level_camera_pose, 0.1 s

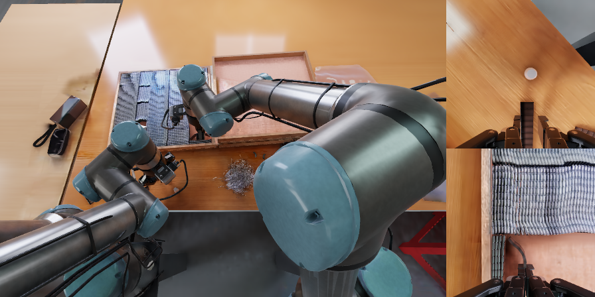R -91 760 410, 0 100 1, -6 -1 100, 4. L -222 764 243, 0 100 0, -68 0 -73, 25. Camera 787, -1 91 42, 100 2 0
R477690352500600501494499600004 L444691311500600500432500427025

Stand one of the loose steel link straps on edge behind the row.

R477691352500600500494500600000
